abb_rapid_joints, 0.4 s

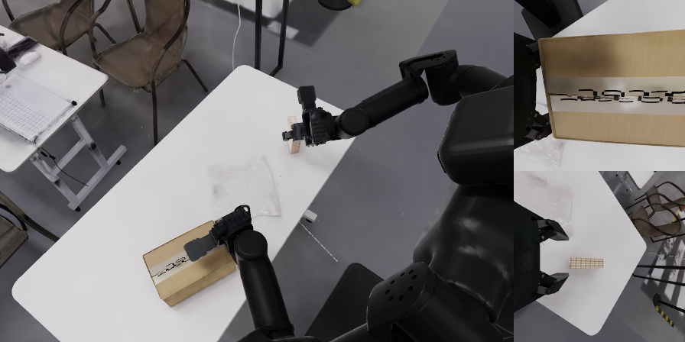R joints -54 -43 85 -100 -120 -20 -76, 498 -215 140, 45 -27 -85, -64 -77 -9, 68. L joints -25 32 -45 -89 127 -16 73, 458 185 57, 19 -8 -98, 91 -35 21, 89. Camera 146 447 1088, 33 -42 -85, -79 -62 0
T_ROB_R: MoveAbsJ [-53.9,-43.2,85.1,-99.8,-119.7,-20.2,-75.8], vmax, fine, tool0;
T_ROB_R: g_MoveTo 68.4;
T_ROB_L: MoveAbsJ [-24.6,31.5,-45.5,-89.3,127.0,-15.5,73.4], vmax, fine, tool0;
T_ROB_L: g_MoveTo 89.5;

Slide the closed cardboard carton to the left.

T_ROB_R: MoveAbsJ [-54.3,-42.0,85.0,-94.5,-117.6,-17.0,-78.5], vmax, fine, tool0;
T_ROB_R: g_MoveTo 71.8;
T_ROB_L: MoveAbsJ [-29.4,35.1,-41.1,-77.3,132.4,-8.5,69.5], vmax, fine, tool0;
T_ROB_L: g_MoveTo 89.9;
